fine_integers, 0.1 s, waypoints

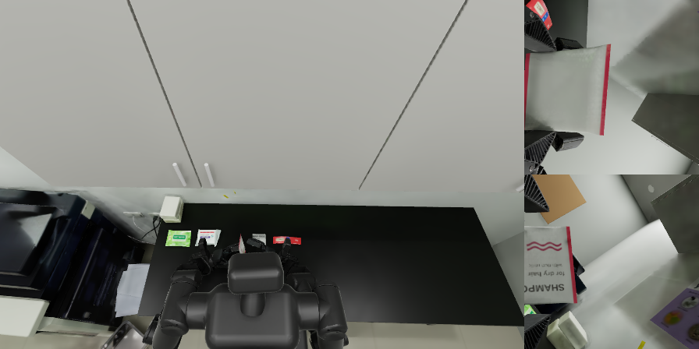R 307 78 180, 23 92 31, 84 -3 -55, 108. L 285 68 152, 16 -96 23, -84 -1 55, 90. Camera -97 -40 1403, 55 3 -83, 2 -100 -1
30694,7753,18040,-12451,-4610,-10356,10800,28482,6752,15182,12873,-5487,9621,9012

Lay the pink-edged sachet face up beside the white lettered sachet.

30520,8866,18454,-12410,-4797,-10273,10781,28455,6758,15195,12892,-5494,9636,7800
